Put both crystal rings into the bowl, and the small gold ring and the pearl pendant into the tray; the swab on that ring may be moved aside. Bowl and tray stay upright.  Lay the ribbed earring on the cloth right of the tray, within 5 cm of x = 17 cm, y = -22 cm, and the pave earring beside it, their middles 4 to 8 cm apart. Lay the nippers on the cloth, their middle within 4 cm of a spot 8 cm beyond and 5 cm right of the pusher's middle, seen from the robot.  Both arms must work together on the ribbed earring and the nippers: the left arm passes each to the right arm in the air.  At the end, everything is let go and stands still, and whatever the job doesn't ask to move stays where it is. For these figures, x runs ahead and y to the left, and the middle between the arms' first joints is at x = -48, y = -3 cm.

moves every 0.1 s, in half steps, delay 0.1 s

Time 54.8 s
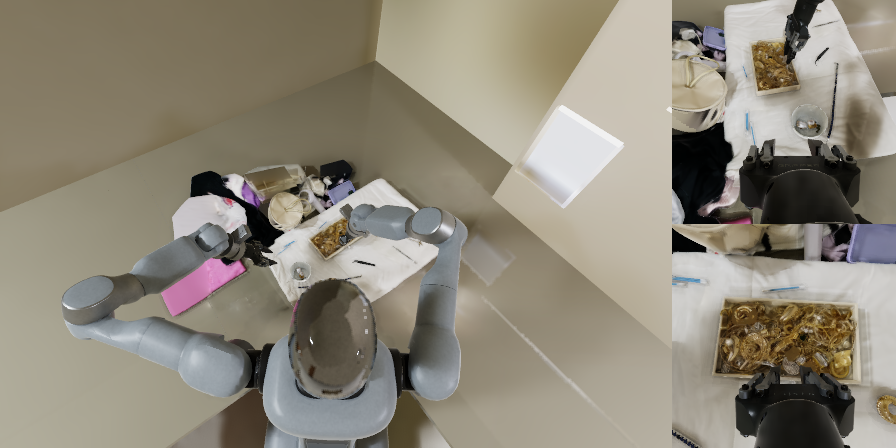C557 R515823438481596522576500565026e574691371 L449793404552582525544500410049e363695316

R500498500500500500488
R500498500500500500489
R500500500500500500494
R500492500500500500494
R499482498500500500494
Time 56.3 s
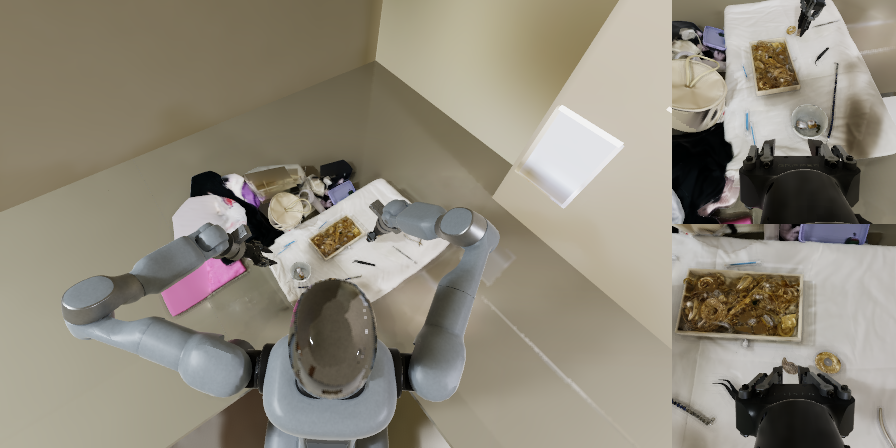C557 R542818438481596523576500565022e590684364 L449793404552582525544500410049e363695316

R498524507e473508514
R498514504
R503508503500500500514
R500506500498500501509
R500502500500500500505
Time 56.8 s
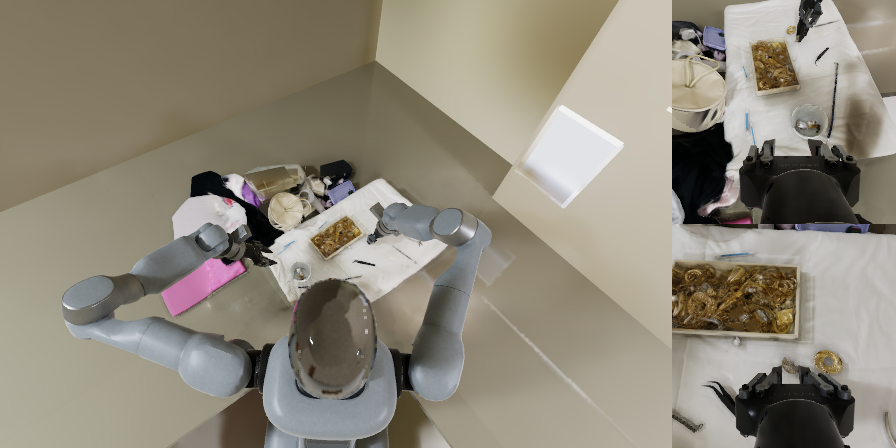C557 R543823439481596522576500565027e587687366 L449793404552582525544500410049e363695316

hold
hold
hold
R502486496
R505470493
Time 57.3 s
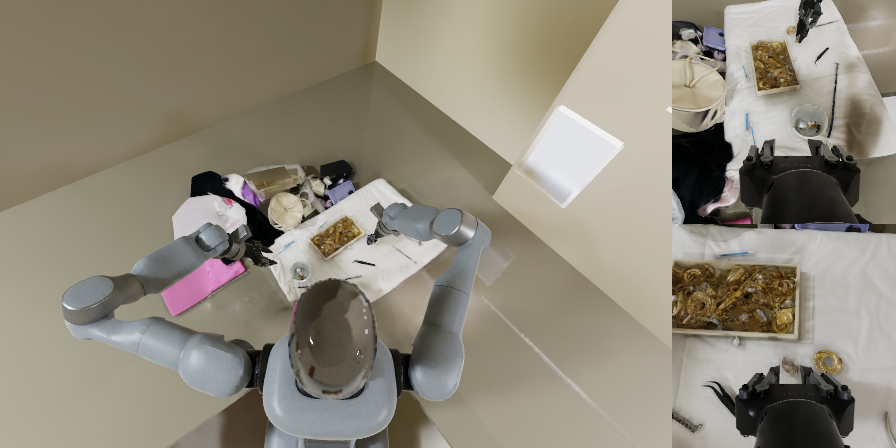C557 R543823439481596522576500565030e587686366 L449793404552582525544500410049e363695316

R496446485500502500494
R487436474499502498494
R447454466497500500490
R417478464498500501493
R414500464497498500495
